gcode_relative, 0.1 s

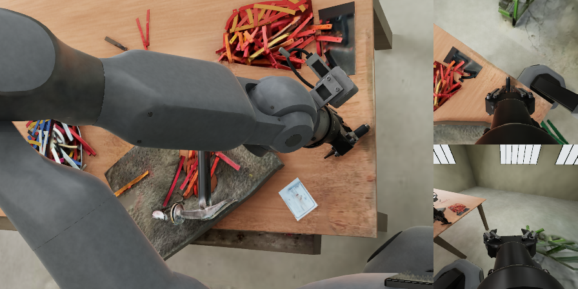R 297 -458 254, 76 28 -59, 37 -93 2, 90. L 325 155 16, 9 -11 -99, -80 -60 0, 16. Camera 145 -39 874, 18 48 -86, 5 -88 -47

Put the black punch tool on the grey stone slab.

T2 G91 G1 X0.7 Y3.9 Z14.6 A0.0 B0.0 C0.0 S5.0
